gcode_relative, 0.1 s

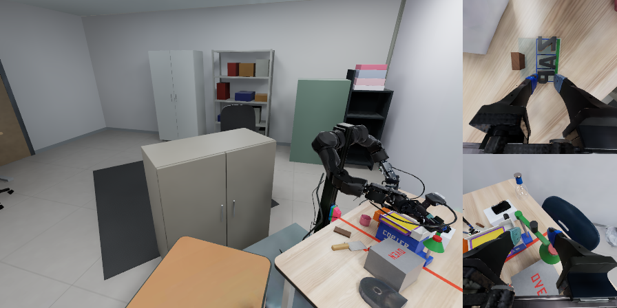R 478 -65 266, 50 72 -48, 82 -57 0, 47. L 230 254 26, 24 -34 -91, -82 -57 0, 29. Camera 590 -1112 843, -76 52 -39, 56 83 0

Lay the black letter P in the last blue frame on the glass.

T1 G91 G1 X0.0 Y0.0 Z0.0 A0.0 B0.0 C0.0 S48.0
T2 G91 G1 X0.0 Y0.0 Z-1.0 A0.0 B0.0 C0.0 S22.7
